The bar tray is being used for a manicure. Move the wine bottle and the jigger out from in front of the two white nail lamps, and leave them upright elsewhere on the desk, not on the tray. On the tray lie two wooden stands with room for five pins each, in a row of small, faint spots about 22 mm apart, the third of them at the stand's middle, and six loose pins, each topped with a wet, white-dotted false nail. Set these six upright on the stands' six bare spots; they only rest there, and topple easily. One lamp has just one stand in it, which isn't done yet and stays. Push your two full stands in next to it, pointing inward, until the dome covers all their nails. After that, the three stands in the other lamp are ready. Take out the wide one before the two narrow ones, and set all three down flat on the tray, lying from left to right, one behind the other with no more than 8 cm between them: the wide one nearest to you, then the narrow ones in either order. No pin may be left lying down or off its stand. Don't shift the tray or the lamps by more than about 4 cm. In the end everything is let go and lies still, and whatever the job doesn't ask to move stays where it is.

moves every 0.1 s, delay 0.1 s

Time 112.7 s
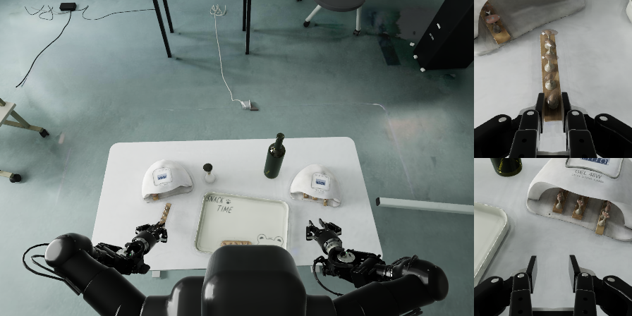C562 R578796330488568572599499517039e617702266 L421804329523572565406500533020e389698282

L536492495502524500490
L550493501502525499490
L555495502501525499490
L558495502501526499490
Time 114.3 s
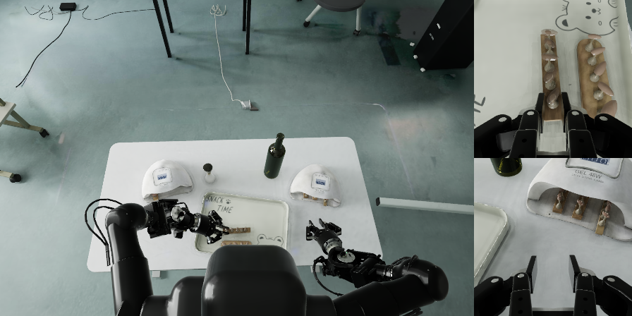C562 R578796330488568572599499517039e617702266 L489805322569572499501500600019e420703305

L504499499
L503498500
L503498500
L503497500
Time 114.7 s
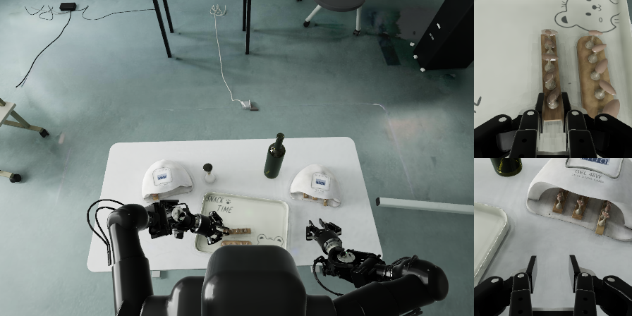C562 R578796330488568572599499517039e617702266 L489806322569572499501500600019e420705305

L503497499
L502498500
L501498500
hold
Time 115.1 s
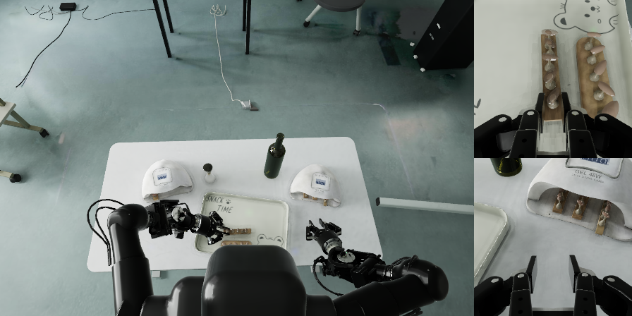C562 R578796330488568572599499517039e617702266 L490805322570572499502500600019e420705305

hold
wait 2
L500503500
L500506500
L500508500
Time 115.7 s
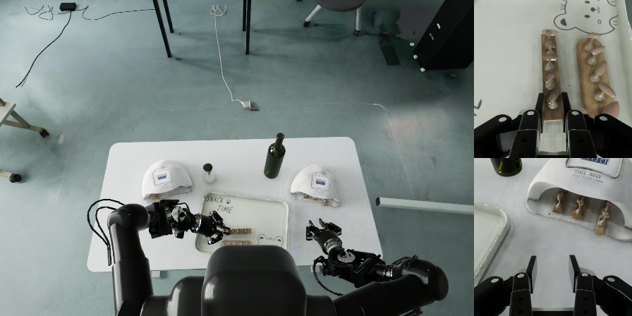C562 R578796330488568572599499517039e617702266 L490805322570571499502500600019e421705305

L501508499
L501505499
L500502499
L500501500500500500514
